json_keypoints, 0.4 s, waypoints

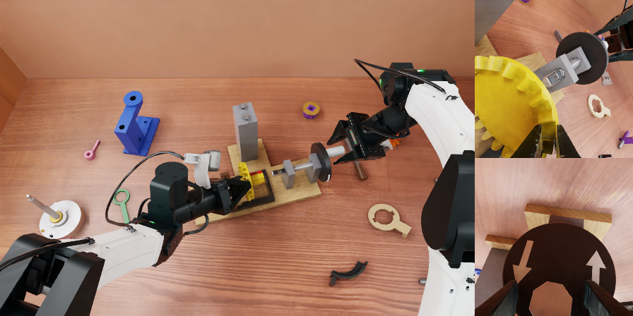R 436 -158 112, -2 58 -82, -95 -28 -17, 46. L 344 50 118, 53 -76 -38, -35 -60 72, 9. Camera 54 8 754, 49 8 -87, 5 -100 -6
{"right": {"points": [438.6, -227.5, 209.7, 466.8, -149.0, 117.3, 404.4, -167.3, 106.3]}, "left": {"points": [280.7, 141.4, 163.3, 338.9, 41.4, 128.5, 348.9, 58.6, 107.6]}}

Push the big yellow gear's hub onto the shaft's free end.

{"right": {"points": [438.1, -227.5, 212.0, 467.0, -149.0, 119.9, 405.1, -167.3, 108.2]}, "left": {"points": [280.8, 141.4, 163.5, 340.4, 44.0, 125.3, 347.3, 56.0, 110.8]}}
